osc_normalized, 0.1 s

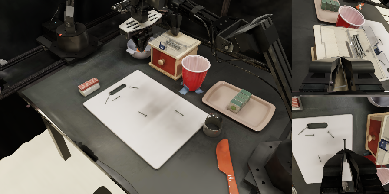R 31 90 159, 1 9 -100, 100 -8 0, 2. L 242 98 124, -42 -69 -58, -90 25 35, 0. Camera -473 -381 619, 52 47 -71, 67 -75 0

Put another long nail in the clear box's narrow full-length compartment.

[0.078, -0.016, 0.020, 0.001, 0.000, 0.005, 1.00, 0.000, 0.000, -0.002, 0.000, 0.000, 0.000, 1.00]
